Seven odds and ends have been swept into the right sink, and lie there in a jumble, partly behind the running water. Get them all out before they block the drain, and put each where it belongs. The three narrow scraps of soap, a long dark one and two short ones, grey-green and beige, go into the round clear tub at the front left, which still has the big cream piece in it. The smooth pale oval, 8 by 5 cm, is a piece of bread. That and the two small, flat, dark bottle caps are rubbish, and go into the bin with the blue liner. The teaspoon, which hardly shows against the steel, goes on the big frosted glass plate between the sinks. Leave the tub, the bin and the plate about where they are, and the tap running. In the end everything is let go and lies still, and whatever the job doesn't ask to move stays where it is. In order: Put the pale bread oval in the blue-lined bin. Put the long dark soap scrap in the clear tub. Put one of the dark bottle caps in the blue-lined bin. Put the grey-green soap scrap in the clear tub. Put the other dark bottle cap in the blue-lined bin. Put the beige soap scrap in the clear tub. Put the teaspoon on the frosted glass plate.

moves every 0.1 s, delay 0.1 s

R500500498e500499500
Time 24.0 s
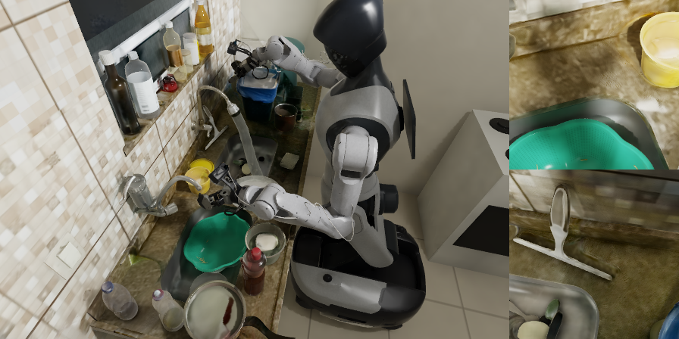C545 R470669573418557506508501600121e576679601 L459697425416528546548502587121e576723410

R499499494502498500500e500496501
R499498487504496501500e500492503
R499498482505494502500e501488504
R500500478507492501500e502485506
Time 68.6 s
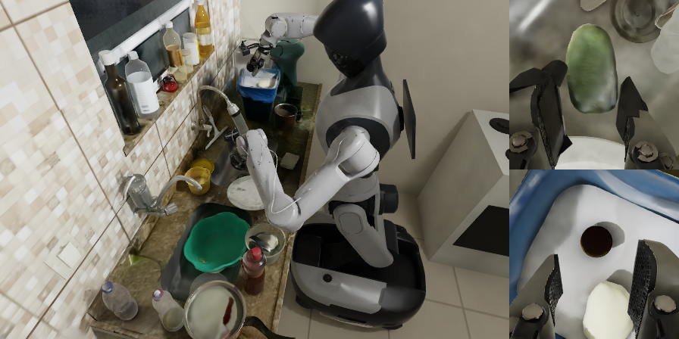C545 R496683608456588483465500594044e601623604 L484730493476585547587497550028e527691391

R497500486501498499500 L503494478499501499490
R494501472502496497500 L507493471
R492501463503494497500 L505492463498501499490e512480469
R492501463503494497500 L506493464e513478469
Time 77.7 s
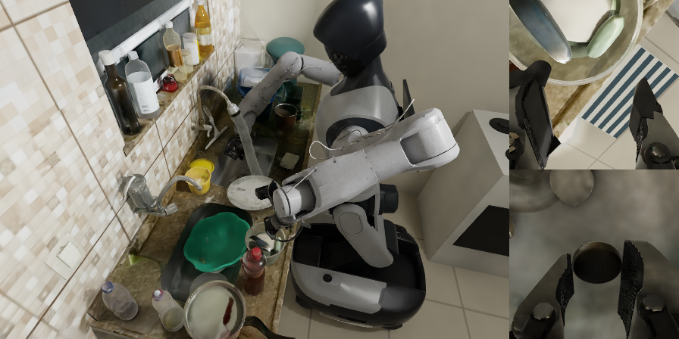C545 R485765537497600496420500560029e541649565 L520704387488596527592500539045e592600375

R502486503499502501490 L496506509503502501500
R502471507498504502490 L492511519505504502500
R499468510497505502490 L492512521505505502500
R500468513498505502490 L494510520505505502500
R503467514498505502490 L493510520505505502500e486503494
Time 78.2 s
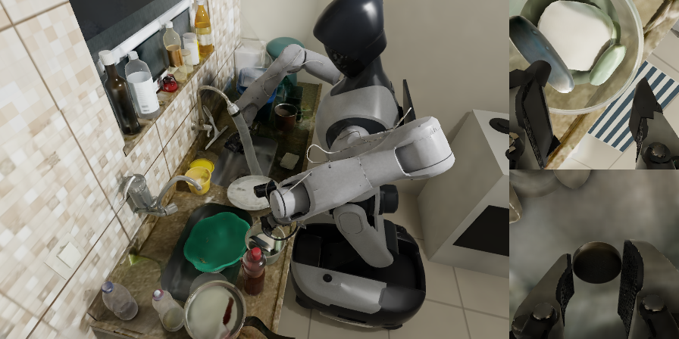C545 R485756539495600493423500563029e544643570 L518708393487594533594501535045e589603372

R502463515498505503490 L493511521506505502500e483503495
R500475511499504502490 L498508513503503501500
R500476512500504502490 L497508514503503501500
R502471513499504502490 L495509518504504501500
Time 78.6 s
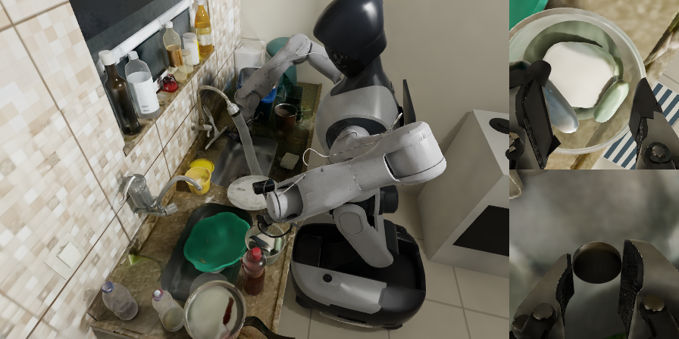C545 R486745543491599491426500568029e549635576 L515711399486591539595501530045e585605369

R501464517499505503490 L494510522505505501500
R501476512499504502490 L496506514503504501500e488503497
R501477512499504502490 L496506515503504501500e487502498
R503472515500504501490 L495508517503504501500
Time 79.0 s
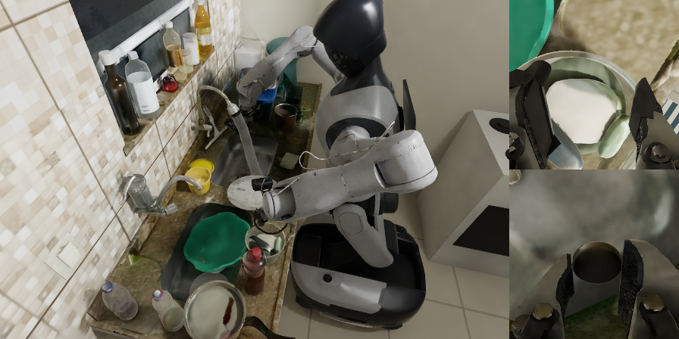C545 R487734548488599490430499571029e555628581 L513714406487588545597502525045e580608366

R501465520500505502490 L495508522504504502500
R501477513500504502490e515492511 L497505514502503501500
R502478514499504502490 L498505515502504500500
R503473515499504502490 L496506519503504501500
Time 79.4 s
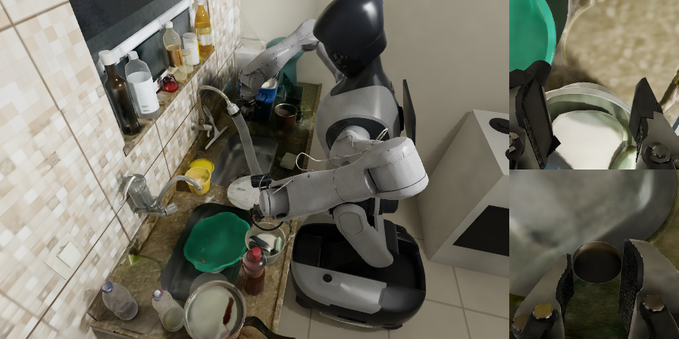C545 R488724553485598490434498575029e562624585 L511716413488586549598502520045e576611364

R501465519499505503490 L495507523503505501500
R501477512499504502490 L498505515502503501500
R502478514499504502490 L498504515502503501500e489506498
R505474518499504501490 L498505519502504501500e487509497
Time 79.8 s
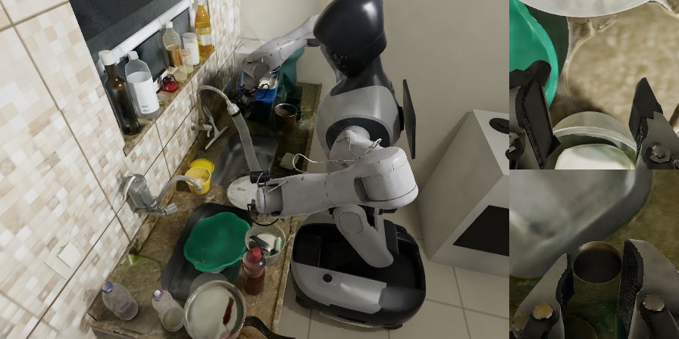C545 R488713558482598490438497579029e568620588 L509718419489584552599503516045e572616361

R503467521499505502490 L498506524503505500500
R501478514500504502490 L499504516502503500500
R502479516500504502490 L498503516502503501500
R504476521499505502490 L497503520502504501500
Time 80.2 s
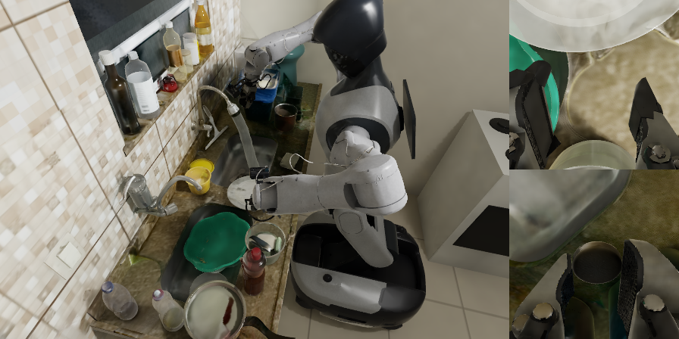C545 R489703564479597490442496582029e575618591 L508719427491583555599504511045e568620360

R503470525499506503490 L498504525502504501500
R502481516499504502490 L499502516
R503483518499504502490 L500502519502503500500
R505481524499506502490 L498504524502505500500
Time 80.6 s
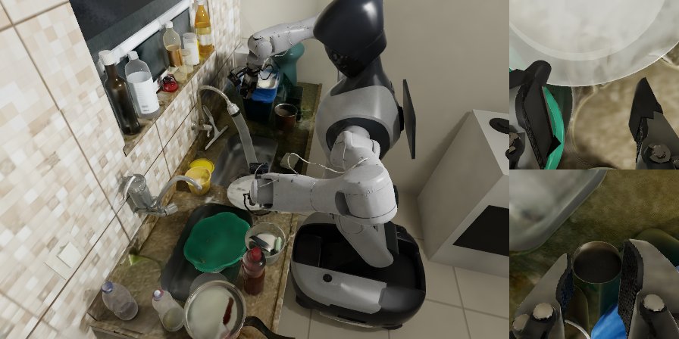C545 R490695572476596490447495585029e581617594 L507720434492582557600505507045e564627357

R504480524499506502490 L499503525502504501500
R504483527499505502490 L498502528502504501500
R506486532498506503490 L499502533501505501500
R504491524499505502490 L500501525502504500500
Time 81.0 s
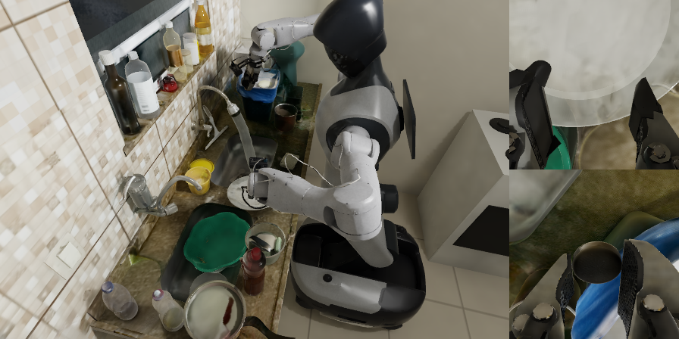C545 R492688581472596491453495588029e586617596 L506722444495581558600506501045e559639355

R505495524499505502490 L500500526502504501500
R506497529498505502490 L499502530501504501500
R507500537497507502490 L500499540503505501500
R507504537498507502490 L498499540502505501500
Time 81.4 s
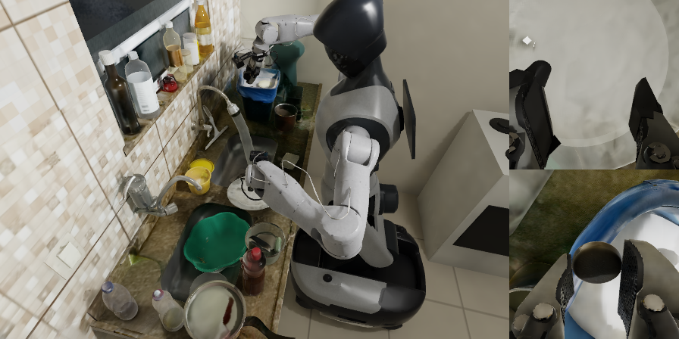C545 R493685592468594490460496591029e592619600 L506724454498581559600506495045e555662356

R507509536498507503490 L499500541501506501500e477556529
R506512534497507503490 L499500541500506501500
R506516532497507502490 L500500540500506501500
R505519530498507502490 L500501539499506501500
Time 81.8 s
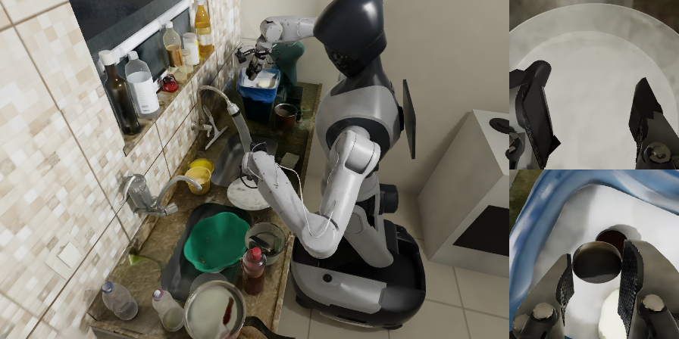C545 R495688605464593491468497595029e596624603 L506725469502581559599507488045e546683367

R504522525498507502490e507518509 L499504538498505500500
R504523521498506502490e506518509 L499505538498505500500
R502521515497505502490 L499507537498506501500
R501519512498505501490 L500509536497506501500e473502532
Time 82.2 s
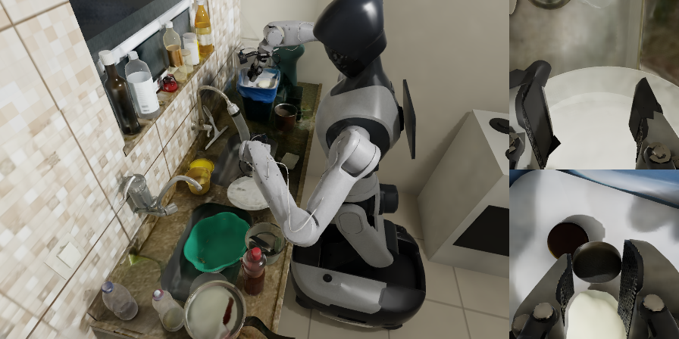C545 R496696614460591492476498597029e599630606 L505727484506583556598507480045e536692381

R502518509498504500490 L500513535496506500505e474497530
R502517506498503500490 L498515533496506501505
R501510504499502500514 L498518531496506501500
R502505503500501500514 L499520530496506500500
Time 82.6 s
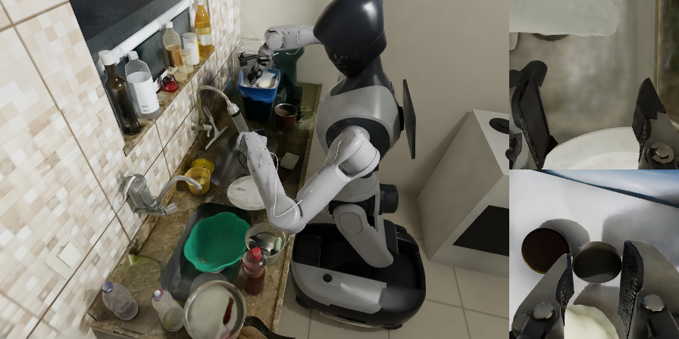C545 R496702617458590491480500598029e599633608 L505732497510585551596506472049e527693393

R501502502500501500512 L498523528496506500500e484496530
R501502501 L498525527496506501500e484492528
R501492500 L497527523495506501500
R501483500 L498527524496506500500
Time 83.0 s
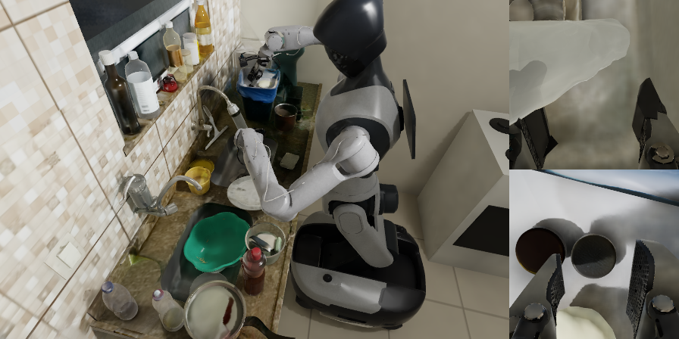C545 R496702618458590492481500598041e599633608 L504742508513588546593504464049e522693406

R499470501500500502500 L497526522496505500500
R498463500500500503500 L498525520496505500500e493496528
R498474500 L499514512498503501500e493493516
R499478501500500503500 L498511508498503501500
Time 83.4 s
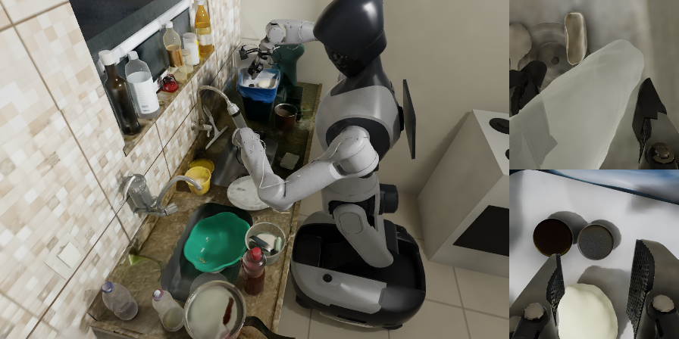C545 R496692618456590491482500598041e601631607 L503752516517590541591502458049e520694417

R500478501 L497512509498503501500
R499477500500500503500 L499512510498502500500
R499487500 L499510509498502500500
R500496500 L499510508499503501500e494491513
